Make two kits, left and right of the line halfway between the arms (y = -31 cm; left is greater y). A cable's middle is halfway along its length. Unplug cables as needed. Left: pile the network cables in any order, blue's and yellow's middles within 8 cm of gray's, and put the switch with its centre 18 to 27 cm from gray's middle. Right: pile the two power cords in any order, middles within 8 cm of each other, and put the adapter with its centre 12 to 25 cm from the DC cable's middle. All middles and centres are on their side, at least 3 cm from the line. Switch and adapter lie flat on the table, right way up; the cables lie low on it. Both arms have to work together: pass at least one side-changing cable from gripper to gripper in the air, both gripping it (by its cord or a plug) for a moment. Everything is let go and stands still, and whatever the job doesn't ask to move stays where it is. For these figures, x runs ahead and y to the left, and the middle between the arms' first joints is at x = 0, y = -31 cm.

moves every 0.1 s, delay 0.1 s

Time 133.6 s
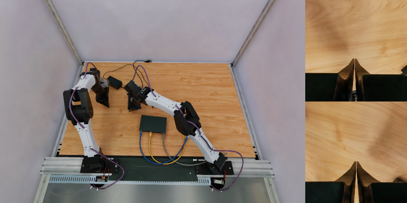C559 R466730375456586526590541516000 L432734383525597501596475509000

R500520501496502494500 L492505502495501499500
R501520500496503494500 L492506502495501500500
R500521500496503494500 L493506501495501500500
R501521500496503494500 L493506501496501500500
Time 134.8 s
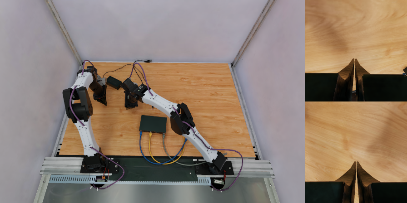C559 R462730379456586526590541516000 L428734386525597500596475508000

R506520496497503495500 L499506497496500500500
R506520496497503495500 L499506497496500500500
R506520496497503495500 L499506497496500500500
R506520496497502495500 L499506497496500500500
R506520496497502495500 L499506497496500500500
R506519496497502495500 L499504497
R506520496497502495500 L498502498
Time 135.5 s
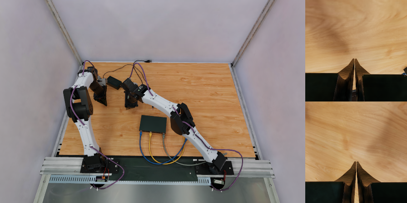C559 R462730379456586526590541516000 L428735386525597497596475509000

R506520496497502495500
R506520496497502495500
R506520496497502495500
R506520496497502495500
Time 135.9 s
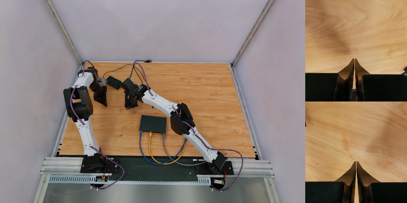C559 R462731379456586526590541516000 L428736385526597496596475509000

R506518496497502495500
R505514496497502496500
R503508496498501498500
R501502497
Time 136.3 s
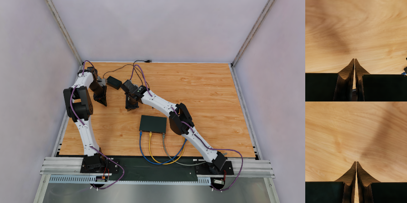C559 R464735378460588525591538513000 L427735385525597496596475509000

hold
R499498499
R499496500
R499496499
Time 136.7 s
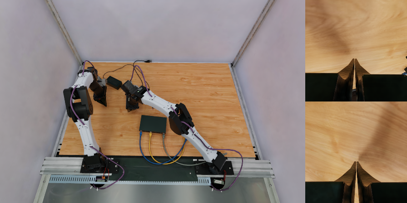C559 R464736378461589524592537513000 L427736385525597496596475509000

R507485495 L508494496
R515474491 L516488493
R525463487 L524483488
R530454487503500502500 L531479483
R528450490504500505500 L534475481
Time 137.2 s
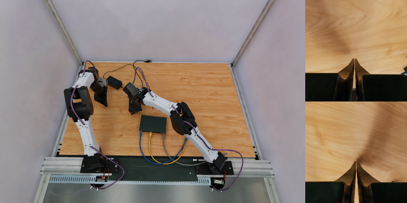C559 R471738372466592519594532510000 L430735384525597495597475508000

R527454494506500506500 L535476482
R532465495505500505500 L535480482502498500500
R536475493504499504500 L536486480502497499500
R537479492504499503500 L537491481502498499500
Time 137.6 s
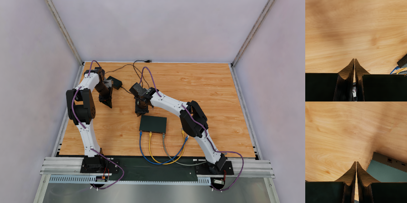C559 R482730366468593519595531509000 L439731379525597493597476507000

R536480491504498504500 L537493483503497499500
R534478491504498504500 L537494486504497499500
R534478491504498504500 L538494486504497499500
R534479491504498504500 L538494486505497499500
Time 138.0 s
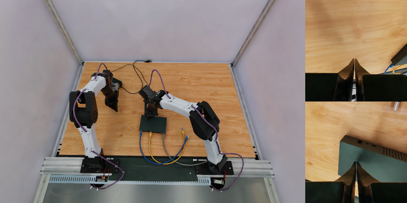C559 R496730361471594518596528507000 L449730372524597491597477506000

R535482489503497504500 L538495486505496498500
R536483488503497504500 L537495485504496498500
R536484487502497503500 L537495485504496498500
R536485486502497503500 L537495486504496498500
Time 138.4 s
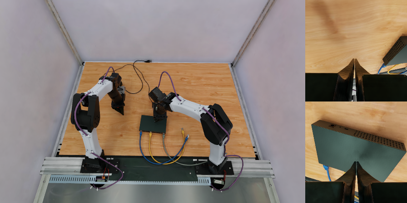C559 R509729356473595517596526506000 L459731367523597492597477505000

R535486486502497503500 L536496485504496498500
R533489487502497503500 L532495487504496498500
R528490489502497503500 L528495490504496498500
R522491491502497503500 L523495492504496498500
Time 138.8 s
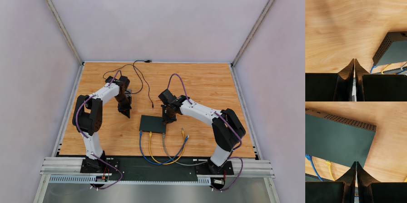C559 R521728351475595517597525505000 L468731362523597492597477504000

R514491493501496503500 L518495494504496498500
R511494495501496503500 L515495494503497498500
R509497496501497503500 L513495495503497498500
R510500495501497503500 L513495495503497498500
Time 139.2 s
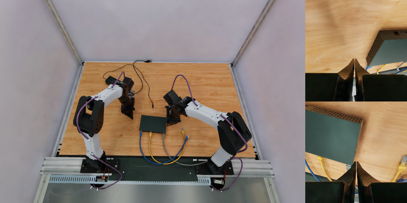C559 R526728349475595517597524505000 L473731361523597493597477505000

R508498496502497503500 L512495495503498498500
R505496499503497504500 L512495494503498498500
R504495501504497505500 L511495495503498498500
R504496501503497505500 L511495494503498498500
